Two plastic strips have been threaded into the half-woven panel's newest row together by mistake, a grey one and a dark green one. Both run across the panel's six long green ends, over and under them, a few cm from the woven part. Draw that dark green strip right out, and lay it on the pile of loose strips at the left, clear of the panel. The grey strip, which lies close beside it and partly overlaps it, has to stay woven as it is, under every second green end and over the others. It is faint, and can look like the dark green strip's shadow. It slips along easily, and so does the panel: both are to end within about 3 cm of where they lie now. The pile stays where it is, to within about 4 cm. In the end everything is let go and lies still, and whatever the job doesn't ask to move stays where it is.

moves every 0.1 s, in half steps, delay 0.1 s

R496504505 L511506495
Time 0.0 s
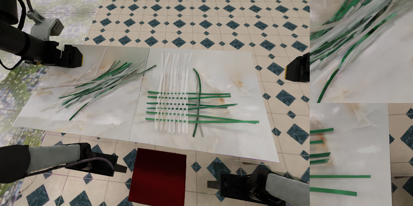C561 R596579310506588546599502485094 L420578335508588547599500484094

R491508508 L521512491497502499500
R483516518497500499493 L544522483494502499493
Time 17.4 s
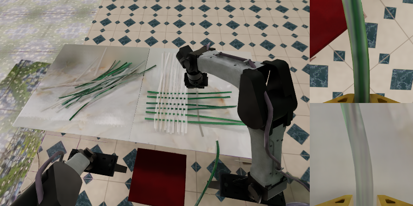C561 R541647353527593524595478480020 L504645206520597511570494429008

R497480495 L520420494518488472500
R496478493 L523426502516490473500
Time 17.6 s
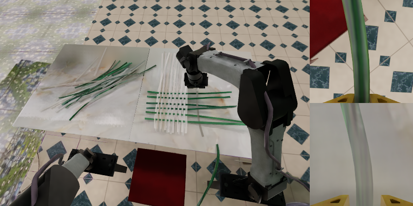C561 R541647353527593524595478480022 L503642205522596515570495429008

R488454489 L525410502514490470500
R479428483 L523396502514490467500
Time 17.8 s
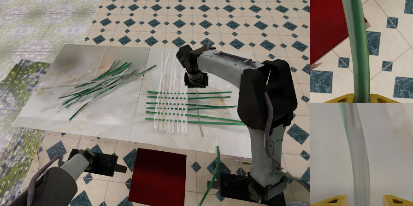C561 R541646352528593522595476481023 L502637206525595521571497429008

R474422486505500504500 L523400499510492467500
R474424493510500505500 L527412497505492468500
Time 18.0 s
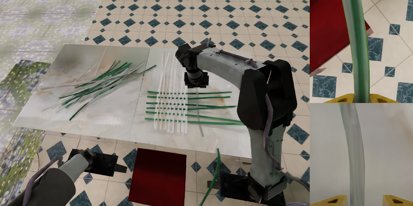C561 R539641350528594521595476481023 L501631205529593524570497429008

R483448496508502505500 L528438503504492473500
R492470495 L527456504503492479500
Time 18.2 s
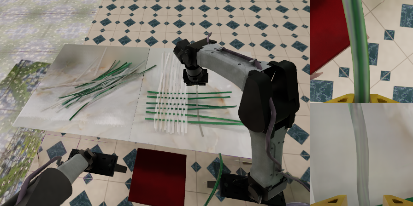C561 R538637350527593523595477481023 L502628205532591525570495429008

R495482496 L524464504501494483500
R494486494 L523466502500494486500
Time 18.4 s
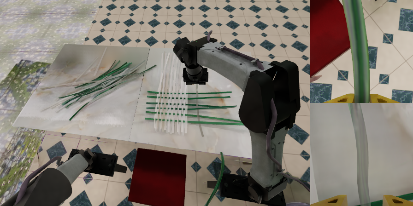C561 R538636350527593523595477480023 L502627205533591526571495429008

R494486494 L522468500500494486500
R495486496 L522468500499494484500
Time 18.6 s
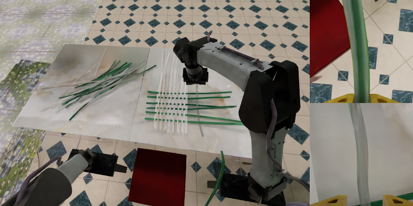C561 R538636350527593523595477480023 L503626205534590526571494430008

R495486496 L516476502500496488500
R496486498 L509484503500496493500
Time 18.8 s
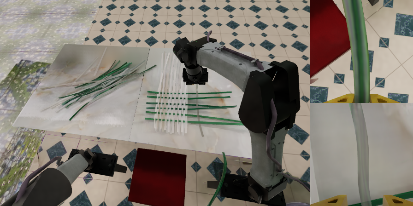C561 R538636350527593523595477480023 L504625205536589527571492431008

R499490498 L507488500
R500496500 L503492501
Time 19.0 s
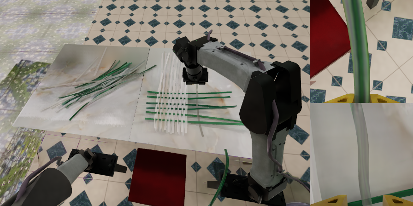C561 R537634349526593524595478480023 L505624205538588527572490431008

hold
hold
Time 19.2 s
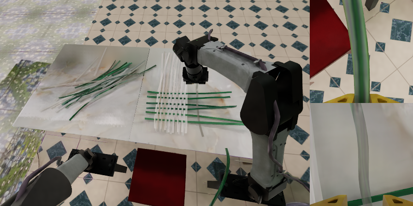C561 R537634350526593524595478480023 L505624205538588527572490431008

hold
hold
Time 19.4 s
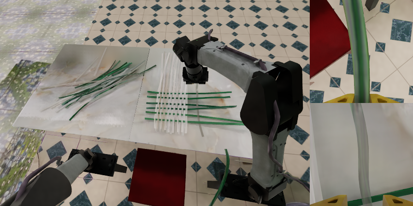C561 R537634350526593524595478480023 L505623205538588527572490431008

hold
hold
hold
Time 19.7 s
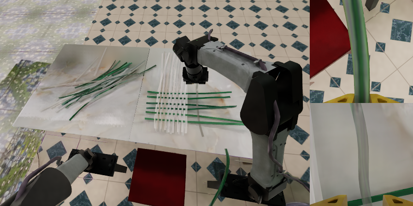C561 R537634350526593524595478480023 L505623205538588527572490431008

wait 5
R509498496 L498500511
R518492495501498502500 L496498524
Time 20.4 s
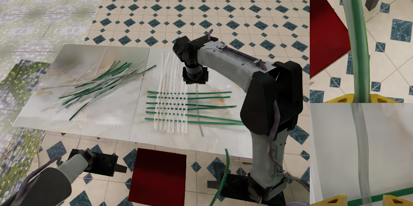C561 R537634349526593524595478480023 L505623205538588527572490431008

R539484487502498503500 L489496553502498499500
R555474478503496505500 L486500578506496501500
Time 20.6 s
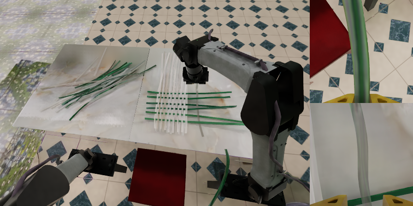C561 R538633349525593525596479480023 L504621207539588526572488432008

R557478482 L491506575507496503500
R561480480501496504500 L493506576507496503500
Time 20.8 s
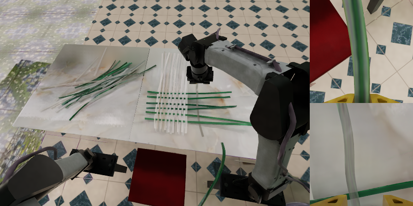C561 R542630348524593527596481479023 L503620212539588527574488433008

R563486476499494506500 L490508580508498502500
R571484470497494507500 L489508593508496502500
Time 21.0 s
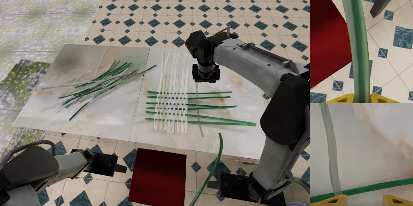C561 R548627346523593528596483479023 L502619219538588528575488435008

R552486478499494506500 L493508569508498502500
R549486480499492506500 L493508569508500502500
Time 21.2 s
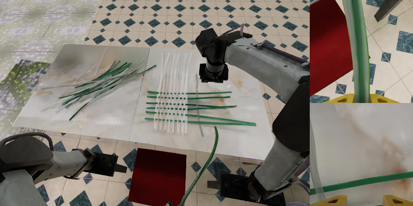C561 R552625345521593528596484478023 L501617224539588528576487437008

R554490477499492506500 L490510576509500503500
R564486470498492508500 L487510594509498503500
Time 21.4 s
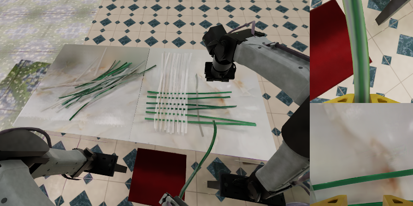C561 R557622344519594530597486480023 L500617231539587529577487438008

R551490479499494506500 L493508569508500502500
R548488478499492506500 L490510569509502503500
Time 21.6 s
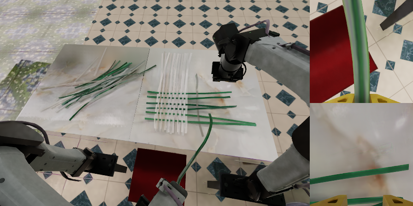C561 R562620342518594530597488479023 L500615236539587530578486439008

R551492476499490506500 L489514574510502505500
R562488471498490508500 L485514591510500505500
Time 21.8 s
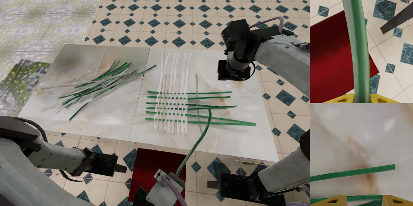C561 R566618341516594531597490480023 L499615242539587531579486440008

R548492478500492507500 L489514567508502505500
R544492479500490507500 L488516565509506506500
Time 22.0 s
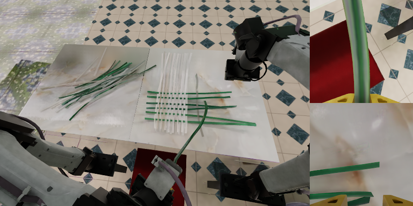C561 R573614339515593533597492479023 L498613249540586532580485441008

R547496474498490508500 L485520572508506509500
R558490472498490508500 L480520587508506509500
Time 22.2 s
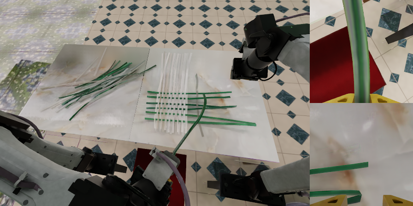C561 R575613339513593534598493480023 L498613253540585533580485441008

R544494476499492506500 L485520562505508508500
R532498477497490507500 L484522560504512509500
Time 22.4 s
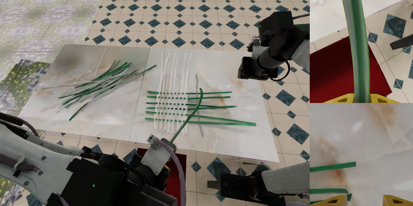C561 R581611337512593535598495480023 L496612260541585534580485442008

R531502478495490508500 L483528566505514511500
R539498475495490508500 L477528579503514512500
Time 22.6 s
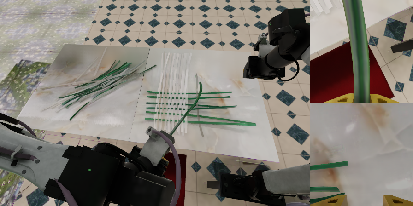C561 R584609336510593536598497482023 L495612267541584534580484442008

R528498481497492507500 L484526556503514512500
R517496489499492506500 L483528554503516512500
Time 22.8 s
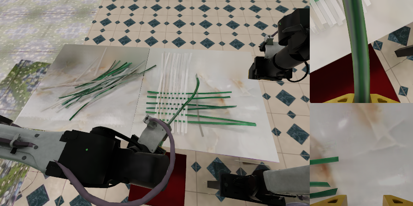C561 R587609334510593535598497481023 L494611272541584535580484442008

R510498493501492504500 L484530560502516511500
R513494494502494506500 L480530575502516511500
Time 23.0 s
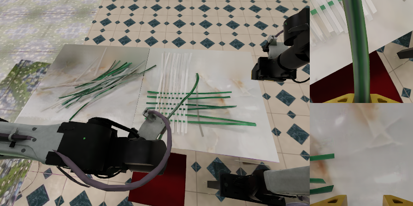C561 R589609333508594534598498483023 L493611279542584535580485441008

R509494496502494503500 L484526553500518512500
R503494498502494503500 L481530548499520513500
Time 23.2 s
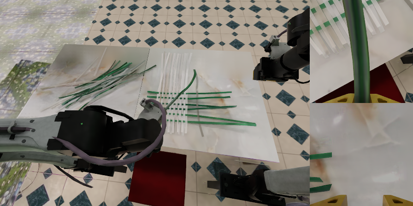C561 R590609333508594534599498483023 L492611284542584535580485441008

R500496500502494503500 L477530553498520511500
L470530567499518510500
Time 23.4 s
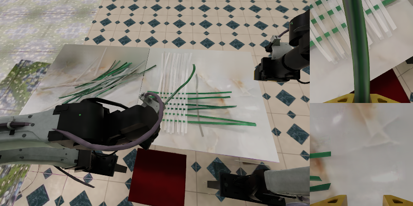C561 R590608332507594534599499484023 L490611289542584535579486440008

L480528542499520510500
L474530536498522508500
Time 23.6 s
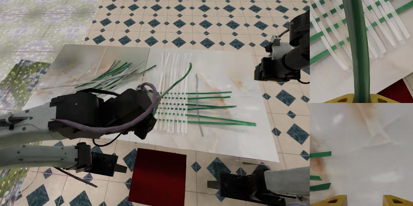C561 R590608332506594535599499485023 L486611297541584535579487439008

L465530542495522508500
L455528556495520508500
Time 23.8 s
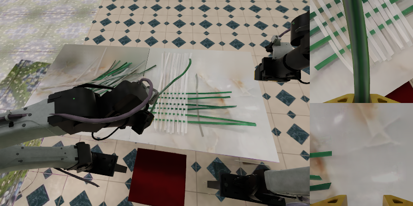C561 R590608332506594535599500485023 L483611301541584534578487438008

L472526535497522507500
L472530530494524506500
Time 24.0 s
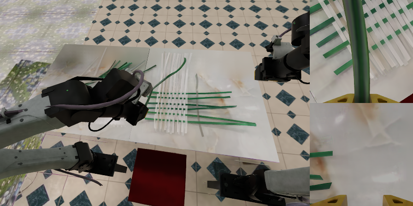C561 R590608332505593535599500486023 L479611307541584535577488438008

L464530536494524506500
L452528548495522503500
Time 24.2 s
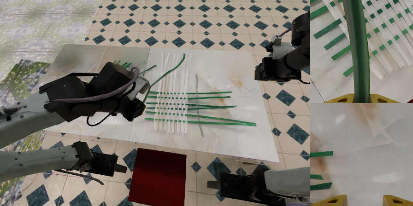C561 R590608332505593535599500486023 L476611311541585534576488437008

L468528528495524503500
L467528526493526504500
